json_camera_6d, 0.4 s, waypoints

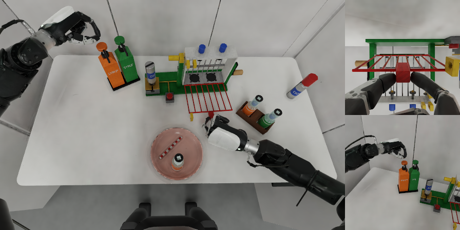R 152 11 689, -10 -75 66, -100 7 -7, 17, tips 6 131 181, 8 170 177, 0 118 110, -25 125 117, -49 124 113. L -248 -259 610, 60 15 79, 14 -99 9, 0, tips 1 146 180, 3 157 179, 10 119 114, 34 124 118, 58 125 113. Camera 717, 3 -40 -92
{"right": {"position": [0.152, 0.011, 0.689], "rotation": [-0.003, 0.660, 0.752, -0.995, 0.072, -0.067], "gripper": 0.017, "thumb": [0.006, 0.131, 0.181], "index": [0.008, 0.170, 0.177], "middle": [0.000, 0.118, 0.110], "ring": [-0.025, 0.125, 0.117], "little": [-0.049, 0.124, 0.113]}, "left": {"position": [-0.248, -0.259, 0.610], "rotation": [-0.788, -0.057, 0.613, 0.139, -0.986, 0.087], "gripper": 0.000, "thumb": [0.001, 0.146, 0.180], "index": [0.003, 0.157, 0.179], "middle": [0.010, 0.119, 0.114], "ring": [0.034, 0.124, 0.118], "little": [0.058, 0.125, 0.113]}}

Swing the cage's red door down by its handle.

{"right": {"position": [0.153, 0.028, 0.716], "rotation": [-0.005, 0.686, 0.728, -0.996, 0.063, -0.067], "gripper": 0.000, "thumb": [0.006, 0.130, 0.181], "index": [0.008, 0.170, 0.177], "middle": [0.000, 0.118, 0.110], "ring": [-0.025, 0.125, 0.117], "little": [-0.049, 0.124, 0.113]}, "left": {"position": [-0.248, -0.259, 0.610], "rotation": [-0.788, -0.057, 0.613, 0.139, -0.986, 0.088], "gripper": 0.000, "thumb": [0.001, 0.145, 0.180], "index": [0.003, 0.156, 0.179], "middle": [0.010, 0.119, 0.114], "ring": [0.034, 0.124, 0.118], "little": [0.058, 0.125, 0.113]}}
